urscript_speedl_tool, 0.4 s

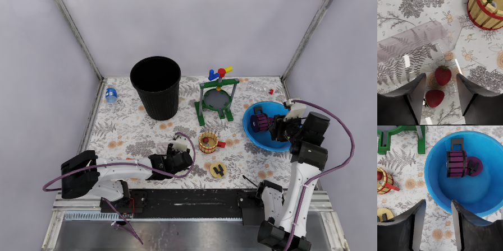R 334 685 402, -14 51 85, 99 0 17, 39. L -47 885 357, 23 64 74, 95 1 -31, 45. Camera 961, -1 86 51, 100 1 0

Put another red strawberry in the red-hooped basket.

speedl(in_tool([0.000, 0.000, 0.000, 0.00, 0.00, 0.00]), a=5) # right
rq_move(138) # right
speedl(in_tool([-0.026, 0.002, 0.025, -0.10, 0.07, 0.06]), a=5) # left
rq_move(140) # left
